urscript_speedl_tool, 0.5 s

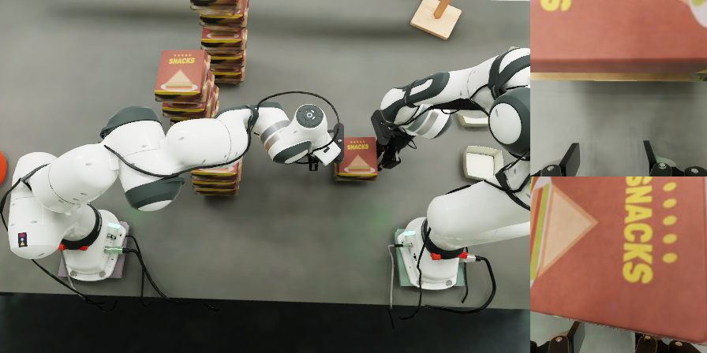R 376 1203 466, -31 89 -34, -7 33 94, 46. L 167 1212 486, 16 98 5, -4 6 -100, 60. Camera 1242, 0 94 33, 100 0 0

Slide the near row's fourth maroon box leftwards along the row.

speedl(in_tool([0.042, 0.004, 0.013, 0.00, 0.02, 0.00]), a=5) # right
rq_move(124) # right
speedl(in_tool([0.002, -0.001, 0.003, 0.00, 0.00, 0.00]), a=5) # left
rq_move(83) # left
